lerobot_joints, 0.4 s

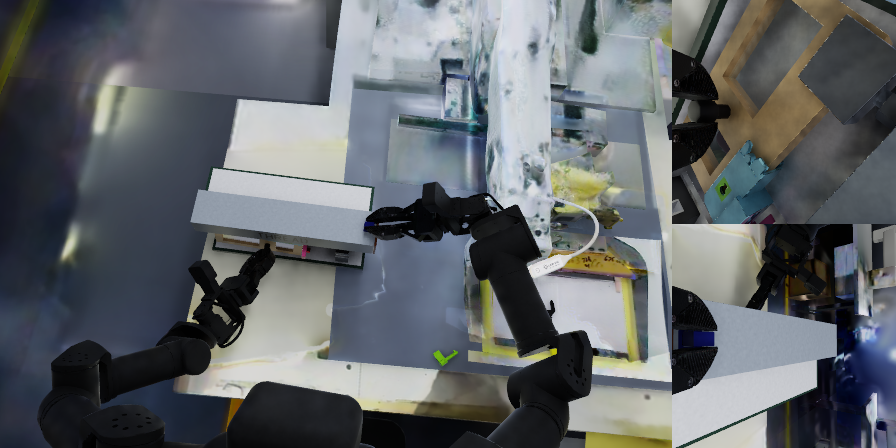R joints -50 -39 49 -73 -30 8 69, 529 -91 272, 2 88 -48, 100 -2 0, 14. L joints -30 47 -84 -87 100 -34 6, 500 164 72, 85 -34 -39, -3 -78 63, 20. Camera 62 -41 1441, 37 2 -93, 9 -100 1
{"right_j1.pos": -49.6, "right_j2.pos": -39.5, "right_j3.pos": 49.0, "right_j4.pos": -72.9, "right_j5.pos": -29.9, "right_j6.pos": 8.3, "right_j7.pos": 68.5, "right_grip.pos": 13, "left_j1.pos": -30.1, "left_j2.pos": 46.7, "left_j3.pos": -84.5, "left_j4.pos": -86.7, "left_j5.pos": 99.6, "left_j6.pos": -33.8, "left_j7.pos": 6.2, "left_grip.pos": 19}

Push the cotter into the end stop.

{"right_j1.pos": -49.5, "right_j2.pos": -39.3, "right_j3.pos": 49.0, "right_j4.pos": -72.5, "right_j5.pos": -29.8, "right_j6.pos": 8.1, "right_j7.pos": 68.5, "right_grip.pos": 9, "left_j1.pos": -30.1, "left_j2.pos": 46.7, "left_j3.pos": -84.5, "left_j4.pos": -86.7, "left_j5.pos": 99.6, "left_j6.pos": -33.8, "left_j7.pos": 6.2, "left_grip.pos": 0}
